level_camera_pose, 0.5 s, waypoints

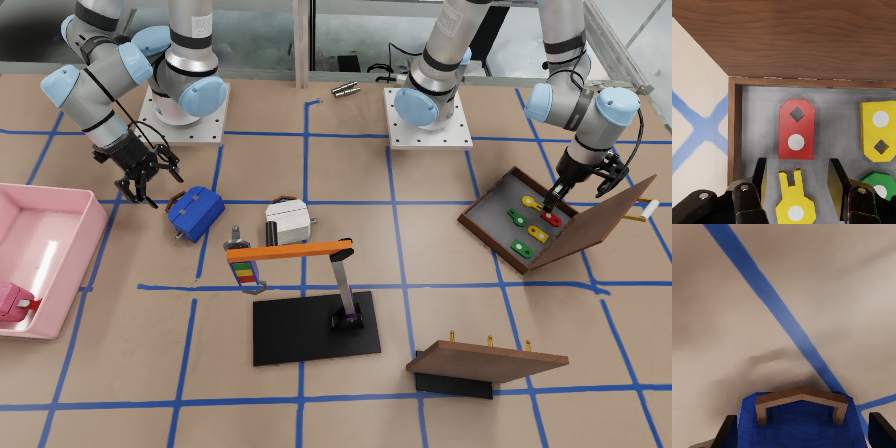R -369 784 525, 44 87 -24, 49 0 87, 88. L 618 782 537, 11 99 -13, -74 0 -67, 46. Camera 838, 5 86 50, 100 -6 0
R408696381544587476549500587088 L654695384511599487426500433046

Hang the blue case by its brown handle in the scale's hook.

R411703380544587475549500587049 L656704383512599487426500433046
